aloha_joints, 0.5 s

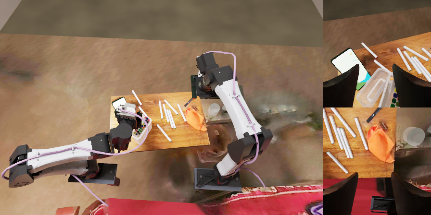R joints 21 97 103 -73 6 14, 331 -192 240, 41 5 -91, 10 -100 -1, 56. L joints -67 57 35 5 -60 -10, 240 116 236, 99 -10 -14, -11 -99 -7, 57. Camera -116 -26 954, 47 2 -88, 5 -100 1
[-1.168, 0.989, 0.619, 0.093, -1.049, -0.167, 0.65, 0.375, 1.688, 1.803, -1.281, 0.105, 0.251, 0.65]

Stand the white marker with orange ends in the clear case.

[-0.957, 0.809, 0.791, -0.321, -0.701, -0.206, 0.96, 0.482, 1.827, 1.858, -1.203, 0.138, 0.338, 0.36]
